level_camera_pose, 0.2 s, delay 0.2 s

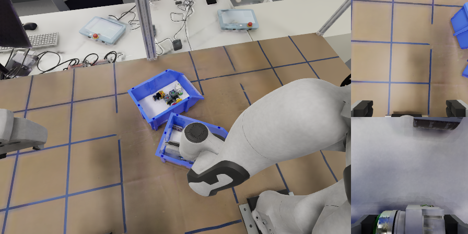R 59 740 141, -2 100 -6, 97 0 -26, 62. L -393 412 94, 2 100 1, 97 -2 24, 78. Camera 799, 0 91 41, 100 0 0
R515685285498600494597500474062 L402603274502600501597498524078

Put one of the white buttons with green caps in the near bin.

R514685285498600494597500474059
